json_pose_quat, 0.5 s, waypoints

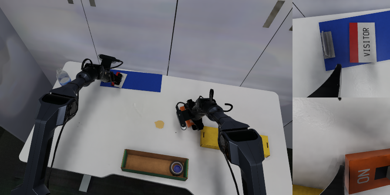R 497 -139 30, 20 12 -97, 85 47 23, 78. L 607 280 101, 50 -5 -86, -9 -100 0, 85. Camera 17 -16 958, 51 10 -85, 19 -98 0
{"right": {"position": [0.497, -0.139, 0.030], "rotation": [0.059, 0.504, 0.856, 0.103], "gripper": 0.078}, "left": {"position": [0.607, 0.280, 0.101], "rotation": [0.012, 0.964, -0.044, 0.260], "gripper": 0.085}}

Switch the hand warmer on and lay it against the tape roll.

{"right": {"position": [0.498, -0.141, 0.028], "rotation": [0.062, 0.504, 0.855, 0.105], "gripper": 0.058}}
